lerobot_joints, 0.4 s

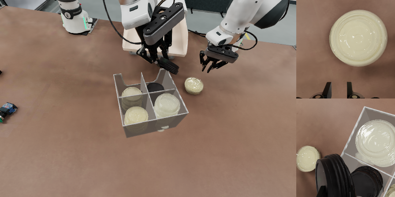R joints 32 31 12 -85 20 131 -14, 527 48 245, -3 45 -89, 71 -62 -34, 35. L joints 2 -2 -36 -150 -4 148 -15, 360 296 95, -3 -2 -100, -23 -97 3, 24. Camera 932 5 567, -59 2 -81, -9 99 9
{"right_j1.pos": 32.4, "right_j2.pos": 30.6, "right_j3.pos": 12.3, "right_j4.pos": -85.5, "right_j5.pos": 19.6, "right_j6.pos": 131.3, "right_j7.pos": -14.2, "right_grip.pos": 39, "left_j1.pos": 2.2, "left_j2.pos": -1.6, "left_j3.pos": -35.7, "left_j4.pos": -150.4, "left_j5.pos": -4.4, "left_j6.pos": 148.4, "left_j7.pos": -15.1, "left_grip.pos": 27}

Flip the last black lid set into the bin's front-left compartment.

{"right_j1.pos": 32.4, "right_j2.pos": 32.3, "right_j3.pos": 8.7, "right_j4.pos": -81.1, "right_j5.pos": 22.1, "right_j6.pos": 120.0, "right_j7.pos": 9.4, "right_grip.pos": 0, "left_j1.pos": 2.1, "left_j2.pos": -1.7, "left_j3.pos": -36.1, "left_j4.pos": -150.0, "left_j5.pos": -0.4, "left_j6.pos": 148.5, "left_j7.pos": -18.7, "left_grip.pos": 27}
